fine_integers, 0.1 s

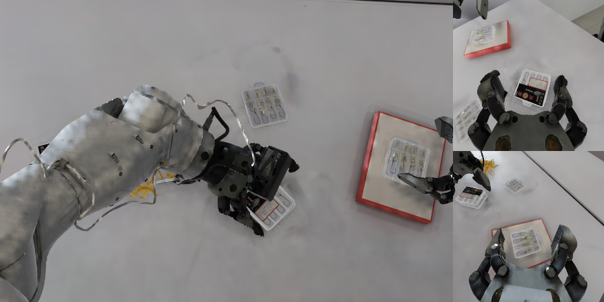R 373 -228 90, 60 68 -41, 78 -60 16, 101. L 304 -7 40, -35 -84 -42, -88 45 -16, 102. Camera 152 200 883, 26 -15 -95, -4 -99 14
37317,-22815,9016,-20751,-11610,-14458,10083,30426,-668,3971,10094,-18516,8458,10187

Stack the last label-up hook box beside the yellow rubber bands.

37317,-22814,9015,-20754,-11612,-14449,10166,30355,-529,2968,10109,-18520,8415,10242
